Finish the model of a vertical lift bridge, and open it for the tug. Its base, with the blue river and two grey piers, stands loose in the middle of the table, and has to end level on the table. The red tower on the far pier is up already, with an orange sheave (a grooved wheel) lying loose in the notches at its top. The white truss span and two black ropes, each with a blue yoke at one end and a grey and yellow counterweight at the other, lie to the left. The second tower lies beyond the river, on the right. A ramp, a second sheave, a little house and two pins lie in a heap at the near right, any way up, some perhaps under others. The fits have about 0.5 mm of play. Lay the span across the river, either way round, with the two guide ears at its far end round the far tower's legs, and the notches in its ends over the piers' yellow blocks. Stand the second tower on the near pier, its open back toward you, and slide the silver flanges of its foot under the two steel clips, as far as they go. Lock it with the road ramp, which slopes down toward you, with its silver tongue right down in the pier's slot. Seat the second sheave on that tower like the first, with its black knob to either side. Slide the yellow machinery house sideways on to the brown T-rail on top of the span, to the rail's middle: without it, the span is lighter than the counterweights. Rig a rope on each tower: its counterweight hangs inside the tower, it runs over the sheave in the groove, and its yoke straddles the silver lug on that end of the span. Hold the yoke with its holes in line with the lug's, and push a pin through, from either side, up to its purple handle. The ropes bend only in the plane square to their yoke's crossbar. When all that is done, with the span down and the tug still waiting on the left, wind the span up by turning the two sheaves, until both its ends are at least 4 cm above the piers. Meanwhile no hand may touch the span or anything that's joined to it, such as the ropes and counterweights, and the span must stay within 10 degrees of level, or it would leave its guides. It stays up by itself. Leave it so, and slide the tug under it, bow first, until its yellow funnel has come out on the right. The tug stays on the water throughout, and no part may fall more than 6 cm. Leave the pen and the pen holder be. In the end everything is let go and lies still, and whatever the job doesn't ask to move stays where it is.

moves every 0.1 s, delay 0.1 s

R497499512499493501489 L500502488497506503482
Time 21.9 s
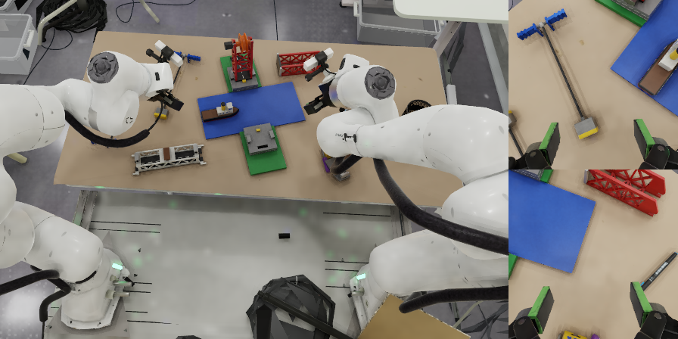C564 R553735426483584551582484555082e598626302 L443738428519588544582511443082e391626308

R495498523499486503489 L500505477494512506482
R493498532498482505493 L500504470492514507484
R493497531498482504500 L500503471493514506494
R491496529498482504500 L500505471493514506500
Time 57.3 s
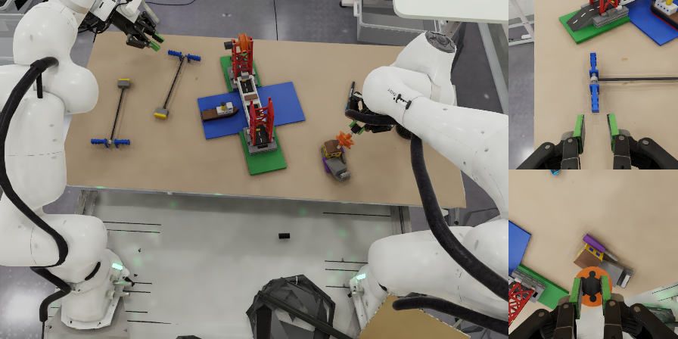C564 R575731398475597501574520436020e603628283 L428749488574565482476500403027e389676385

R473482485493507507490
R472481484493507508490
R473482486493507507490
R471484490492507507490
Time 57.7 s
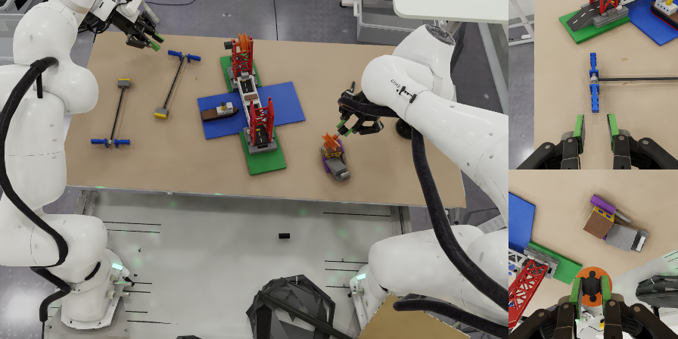C564 R564724392465593494565520427020e604629281 L428749488574565482476500403027e389676385

R469484493492507507490
R472486496493506507490
R472487499492507507490
R470487502491508508490
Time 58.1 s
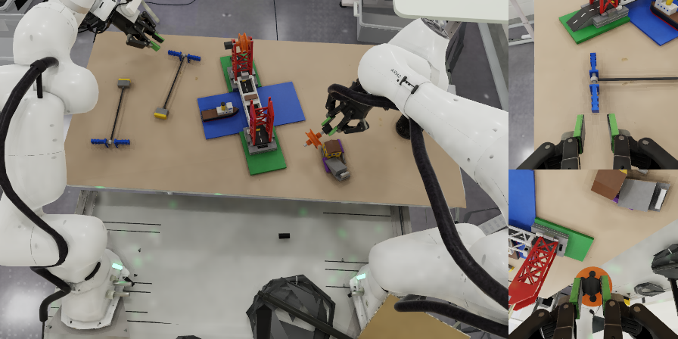C564 R552718389454588489555518418020e604629282 L428749488574565482476500403027e389676385

R471488503493506507490
R471488504493506507490
R469487503492508508490
R471487503493506507490
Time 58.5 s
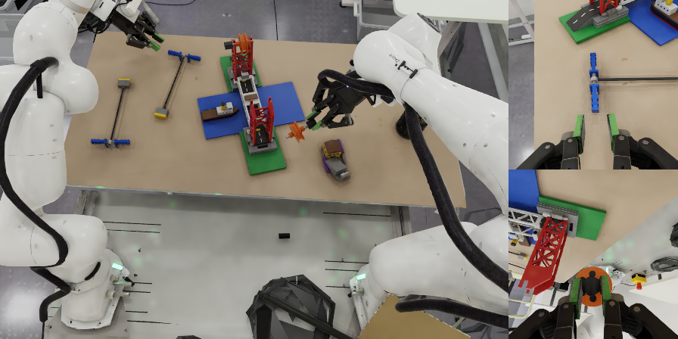C564 R540713390443581485544514411020e603628287 L428749488574565482476500403027e389676385

R472489504493506506490
R469487504492508507490
R471488504493506507490
R476494514493506507490
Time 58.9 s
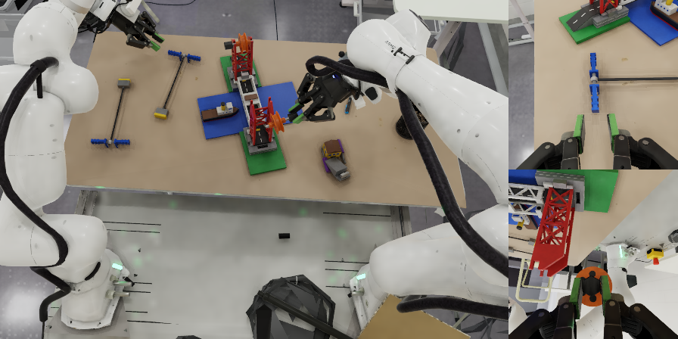C564 R528708391434573482534508406020e602627292 L428749488574565482476500403027e389676385

R479498523493507507490
R480500526494505506490
R488503522497502503490
R497502518499501502490
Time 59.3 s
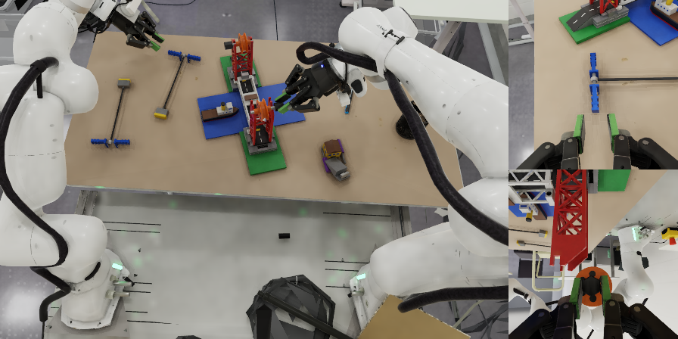C564 R520707399427566482526502403020e599626302 L428749488574565482476500403027e389676385

R502504516499501501490
R500504513
R499503511499500501490
R500501508
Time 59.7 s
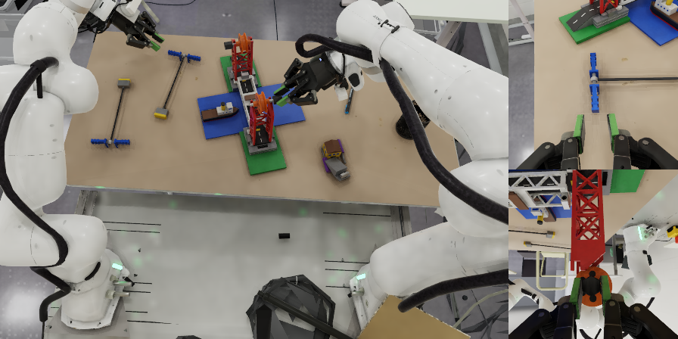C564 R520709406426565482525501403020e598626308 L428749488574565482476500403027e389676385

R500502507
R499501507
R499502507499501501490
R500502507
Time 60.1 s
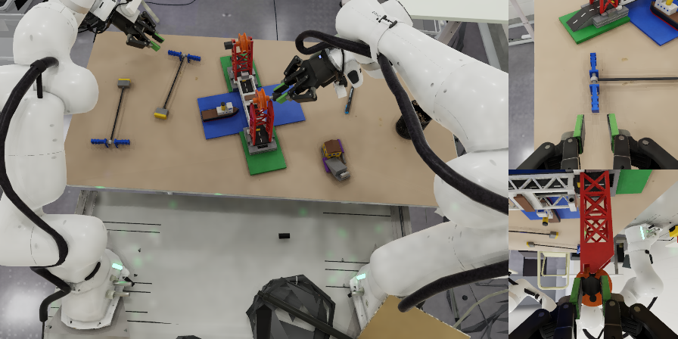C564 R519710409425564482524501403020e597626311 L428749488574565482476500403027e389676385

R501501504
R500499502
hold
hold
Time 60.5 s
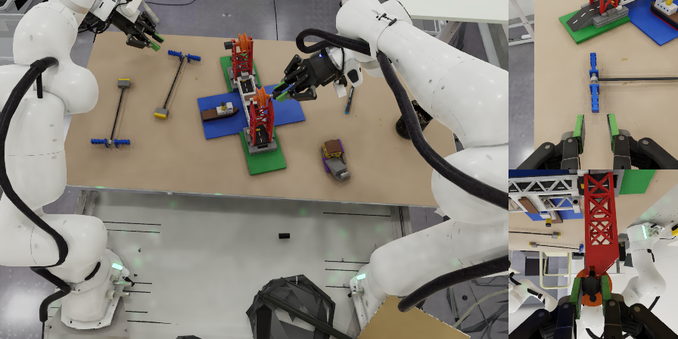C564 R520711410425563482523501403020e596627313 L428749488574565482476500403027e389676385

R500503500
R500507500
R500509500
R500509501
R500507501
R500507500
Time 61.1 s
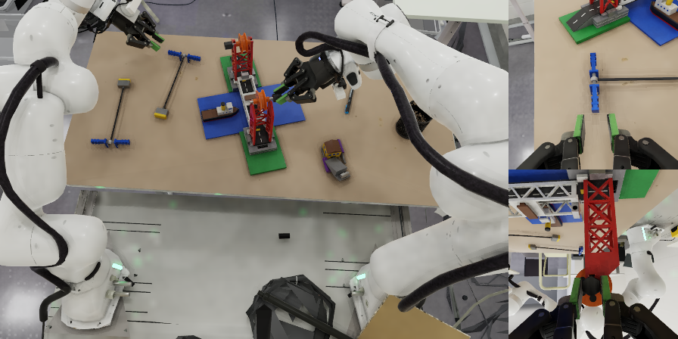C564 R520714410425563482524500403020e596627314 L428749488574565482476500403027e389676385

R500507500
R499507500
R499504501
R499502501
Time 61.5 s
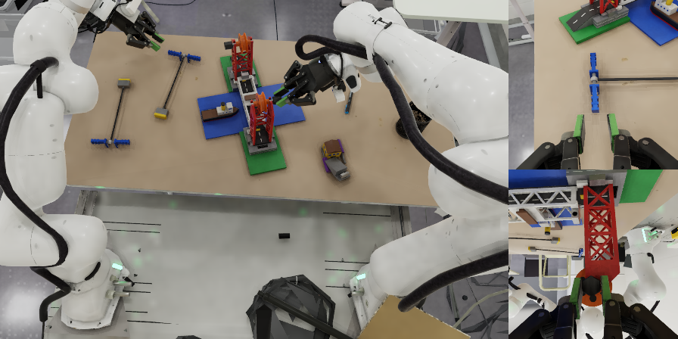C564 R520716410425563482524500403020e596627314 L428749488574565482476500403027e389676385

hold
hold
R500501500500499500514
R500501500500499500512
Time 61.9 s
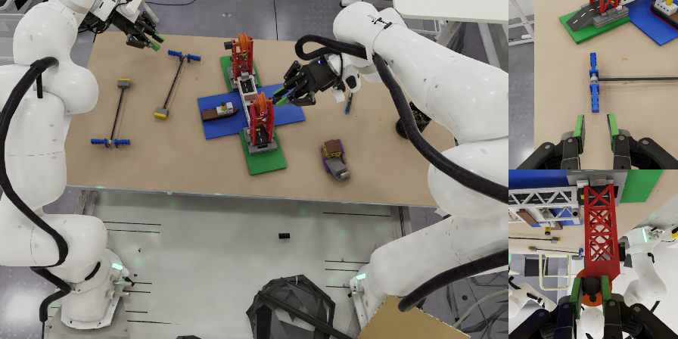C564 R520716410424563482524501403020e596627315 L428749488574565482476500403027e389676385

R500501500500500500512
R500500500500500500505
hold
hold
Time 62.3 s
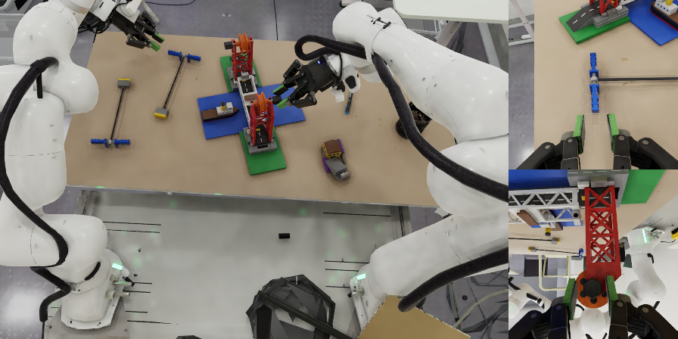C564 R520717410425563482524501403032e596627315 L428749488574565482476500403027e389676385

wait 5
R509491502
R518483504
R528474505502497499528
R529473503503494498528
R523491499506489496524
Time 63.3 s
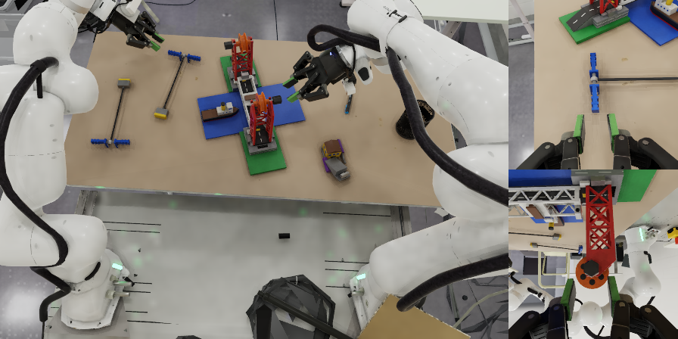C564 R527709411425564481526502404040e597627313 L428749488574565482476500403027e389676385

R518508496508486495515
R513520494508485494506
R513518495508484494500
R514515495509484494500
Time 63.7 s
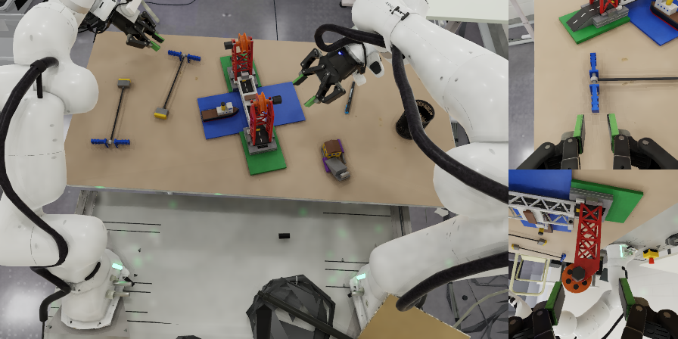C564 R535712409435571475545510411060e598627313 L428749488574565482476500403027e389676385

R514516495509485494500
R513517495509485494500
R513517495509484494500
R514517495509484494500
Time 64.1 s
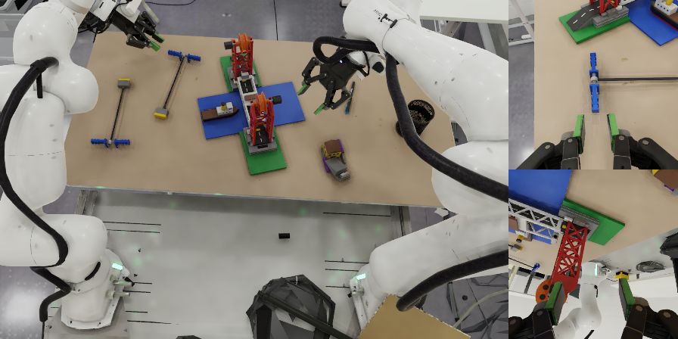C564 R541718407447580471565516426060e597627314 L428749488574565482476500403027e389676385

R515518494509485494500
R515518494510485494500
R515517493510485494500
R515517494509485494500
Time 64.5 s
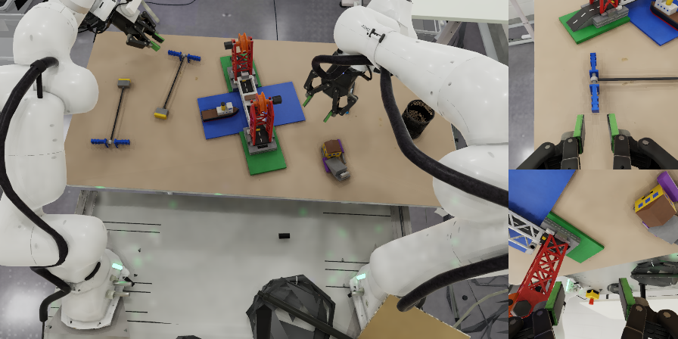C564 R547725404461588472582519445060e597627312 L428749488574565482476500403027e389676385

R515518494509485494500
R515519494510485494500
R515518493510485494500
R515518493509484494500
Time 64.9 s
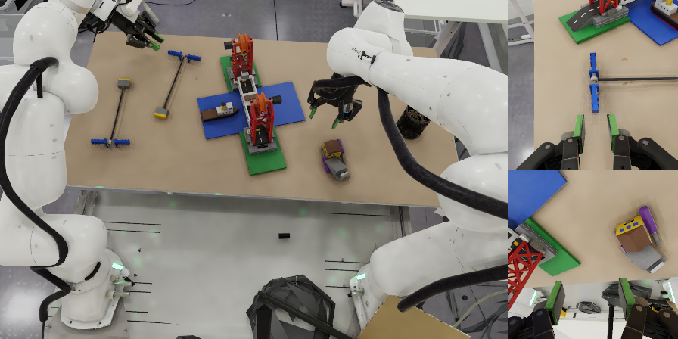C564 R553732402475594476593517467060e598626309 L428749488574565482476500403027e389676385

R515518494509484494500
R514517495509485494500
R513515494509487495500
R509510496506491497500
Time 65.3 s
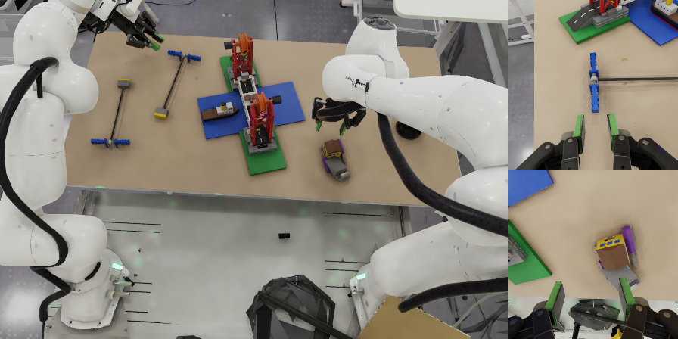C564 R559739399487598484599511491060e599626304 L428749488574565482476500403027e389676385

R508509497505493498500
R507508498504493497500
R507508498504493497500
R504506498504494498500
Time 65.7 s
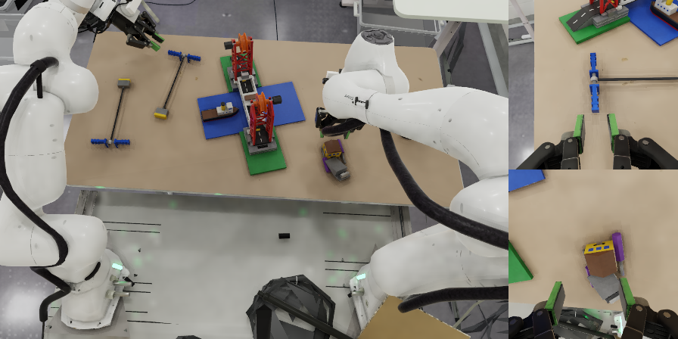C564 R562742398493599490600507503060e600626300 L428749488574565482476500403027e389676385

R504505499503495499500
R503504498502497499500
R503504499504493497500
R504504500507489496500
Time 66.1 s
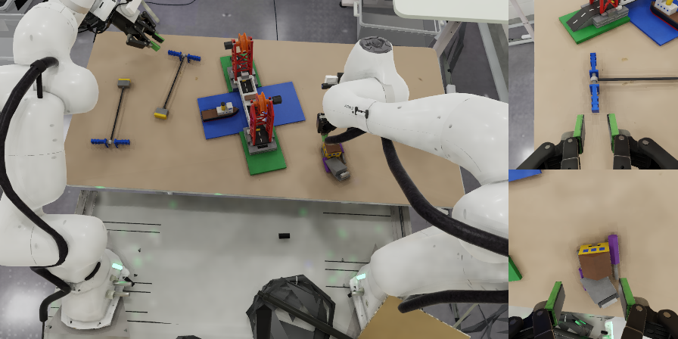C564 R564744397496600493599505510060e601626298 L428749488574565482476500403027e389676385

R503505498507490496500
R502503499503496499500
hold
hold
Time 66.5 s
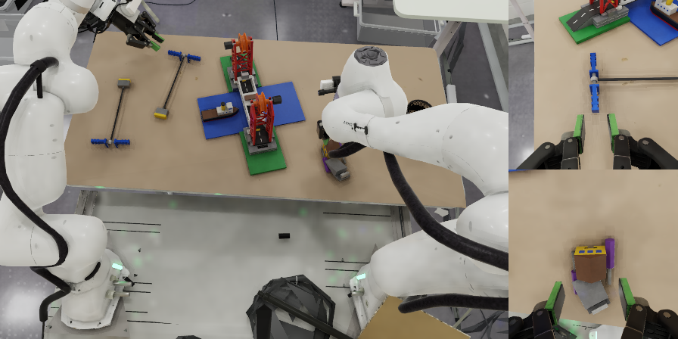C564 R565745396500600499598500520060e602626296 L428749488574565482476500403027e389676385

hold
hold
hold
hold
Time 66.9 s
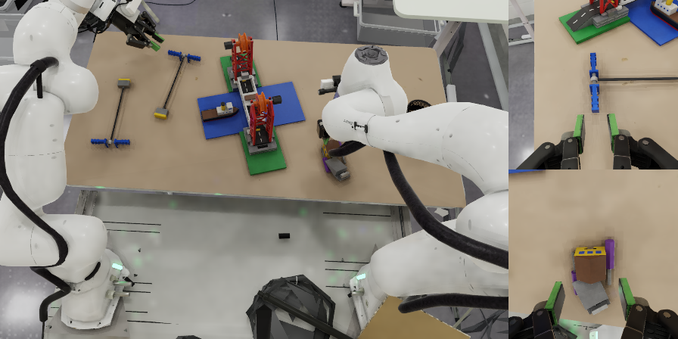C564 R565745397500600499598500520060e601626296 L428749488574565482476500403027e389676385

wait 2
R500510500
R500518499
R499519500
R499514500501500499500
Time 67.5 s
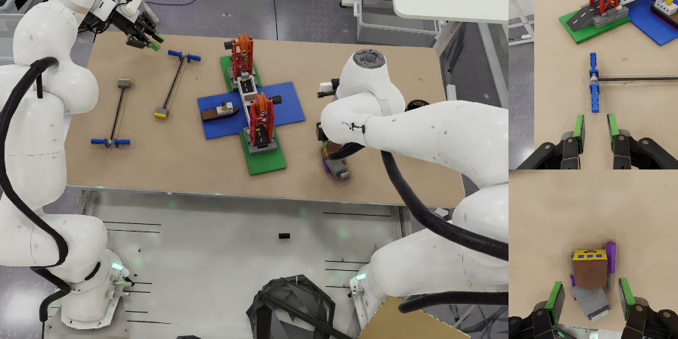C564 R565750397500600499598500520060e600626299 L428749488574565482476500403027e389676385

R499510500
R500512500
R500511501
R500508500
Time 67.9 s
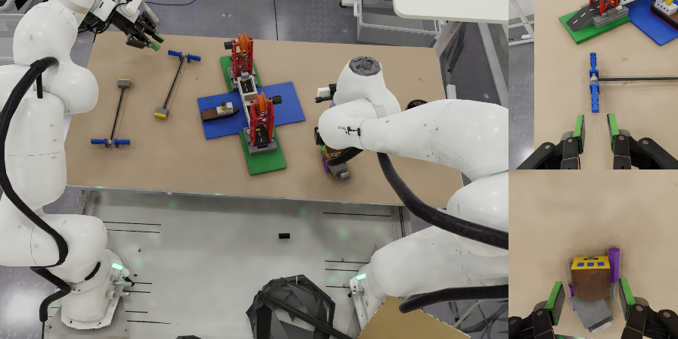C564 R565755396500600499598500520060e599626302 L428749488574565482476500403027e389676385

R500506500
R500506500
R500507500
R500506500
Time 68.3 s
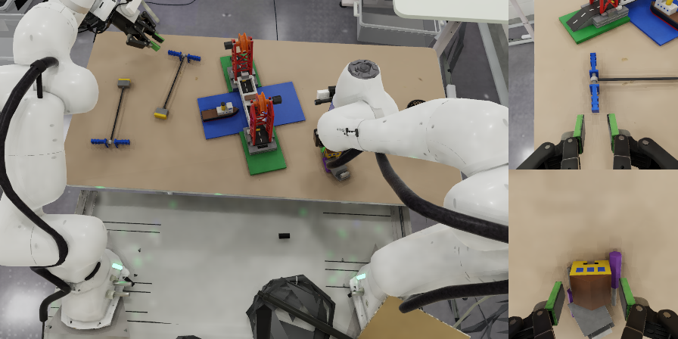C564 R565757396500600499598500520060e598626304 L428749488574565482476500403027e389676385

R500503500
hold
R500500500501501500460
R500500500501501500460
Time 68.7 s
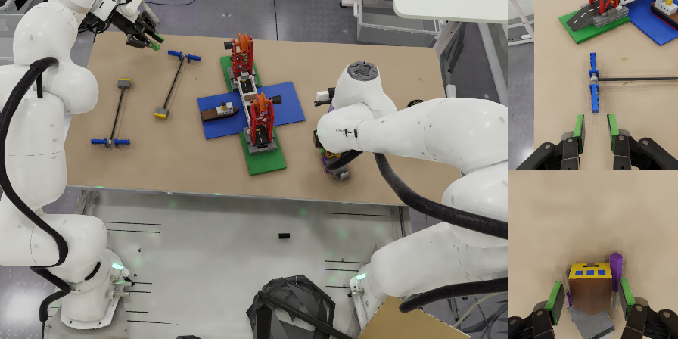C564 R565758397500600499598500520058e598626305 L428749488574565482476500403027e389676385

R500500500501500500460
R500500499501500500460
R500499499500500500460
R500500500500500500460
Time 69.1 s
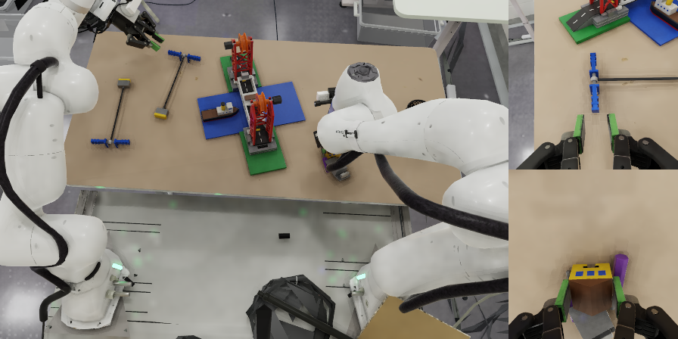C564 R565758396500600500598500519045e598626304 L428749488574565482476500403027e389676385

R500500500500500500460
hold
hold
hold
